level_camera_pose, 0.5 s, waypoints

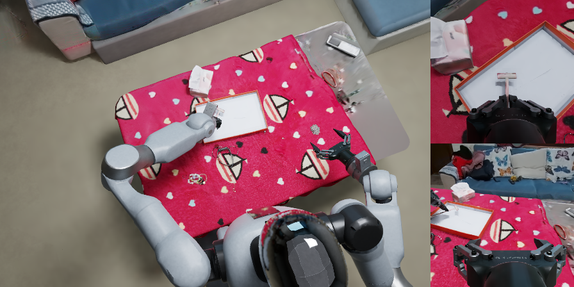R 403 1241 318, -39 58 71, 86 -3 50, 102. L -3 1428 447, 19 90 39, 90 0 -44, 6. Camera 1479, 0 97 23, 100 0 0
R601810330461558571586497550102 L499857362519590539590500456006

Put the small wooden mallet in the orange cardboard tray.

L500866363519590539590500456000
